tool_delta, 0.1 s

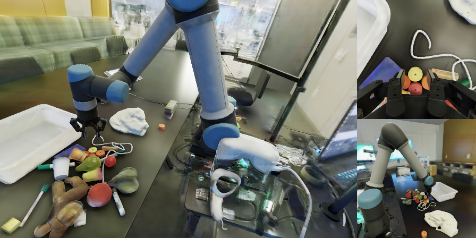R -305 505 599, -3 99 11, 97 0 25, 38. Camera 592, 8 53 85, 99 -15 0

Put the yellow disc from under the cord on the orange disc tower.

R500499504500500500501
